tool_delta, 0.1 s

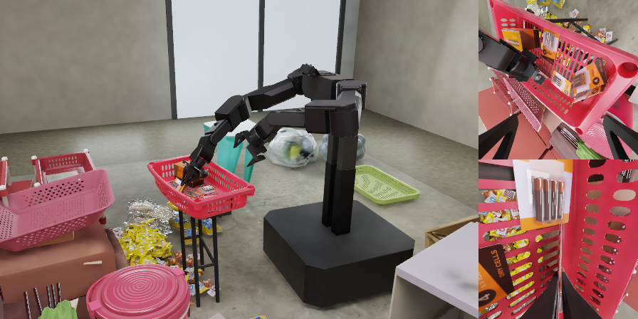R -247 751 1740, -56 76 -33, -65 -65 -40, 4. L 13 575 1621, -55 76 35, 56 64 -52, 93. Camera 797, 0 34 94, 100 0 0

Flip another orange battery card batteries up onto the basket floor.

R497482504501499499513 L505499501501502498501
